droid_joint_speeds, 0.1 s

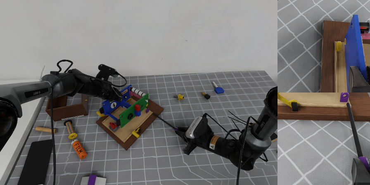R joints 19 121 -20 -27 -68 -5, 297 -106 34, 58 65 -49, 75 -66 1, 12. L joints -11 110 -65 -51 29 66, 426 138 112, 40 -47 -79, -65 -75 11, 9. Camera 11 38 597, 66 2 -75, 0 -100 -3

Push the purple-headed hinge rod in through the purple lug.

[0.06, -0.01, -0.08, 0.04, 0.08, 0.04, 1.00, 0.00, 0.00, 0.00, 0.00, 0.00, 0.00, 1.00]
